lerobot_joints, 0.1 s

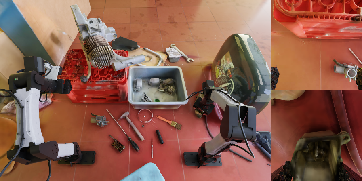R joints -6 94 56 -48 3 33, 282 -392 46, 7 -7 -100, -64 -77 1, 52. L joints 12 77 99 -84 7 10, 274 390 316, 48 -3 -88, -1 -100 3, 94. Camera -142 7 937, 54 2 -84, 1 -100 -1
{"right_j1.pos": -6.1, "right_j2.pos": 93.7, "right_j3.pos": 56.2, "right_j4.pos": -48.0, "right_j5.pos": 3.4, "right_j6.pos": 32.7, "right_grip.pos": 56, "left_j1.pos": 11.8, "left_j2.pos": 76.6, "left_j3.pos": 98.6, "left_j4.pos": -84.1, "left_j5.pos": 7.2, "left_j6.pos": 9.8, "left_grip.pos": 100}

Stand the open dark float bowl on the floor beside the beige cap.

{"right_j1.pos": -5.6, "right_j2.pos": 93.7, "right_j3.pos": 54.2, "right_j4.pos": -44.3, "right_j5.pos": 3.1, "right_j6.pos": 31.5, "right_grip.pos": 12, "left_j1.pos": 11.8, "left_j2.pos": 76.6, "left_j3.pos": 98.6, "left_j4.pos": -84.1, "left_j5.pos": 7.2, "left_j6.pos": 9.8, "left_grip.pos": 100}
